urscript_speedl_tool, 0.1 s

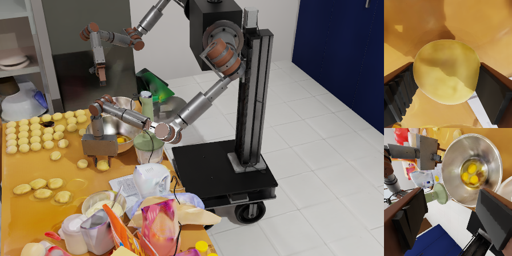R -427 996 1857, 21 64 -74, -20 77 61, 50. L -397 1233 1523, 0 100 0, 100 0 -5, 55. Base. Head 18 54. Camera 1282, 0 56 83, 100 0 0

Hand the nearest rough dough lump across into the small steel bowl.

speedl(in_tool([0.000, 0.000, 0.000, 0.00, 0.00, 0.00]), a=5) # right
rq_move(84) # right
speedl(in_tool([0.017, -0.014, -0.035, 0.05, 0.00, -0.03]), a=5) # left
rq_move(66) # left
set_base([0.000, 0.000, 0.00])
set_head([0.00, 0.00])
